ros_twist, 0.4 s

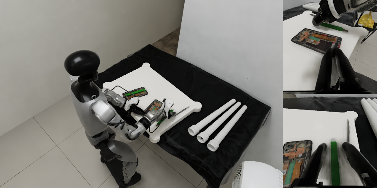R 401 -171 55, 82 16 -54, 19 -98 0, 38. L 252 -87 58, 57 -68 -45, -77 -64 -1, 0. Camera -189 -674 1015, 40 55 -73, 81 -59 0

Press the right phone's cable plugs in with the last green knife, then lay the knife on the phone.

right_twist: {linear: {x: 0.000, y: 0.001, z: -0.017}, angular: {x: 0.00, y: 0.00, z: 0.00}}
right_gripper: {position: 0.038}
left_twist: {linear: {x: 0.000, y: -0.001, z: 0.000}, angular: {x: 0.00, y: 0.00, z: 0.00}}
left_gripper: {position: 0.000}
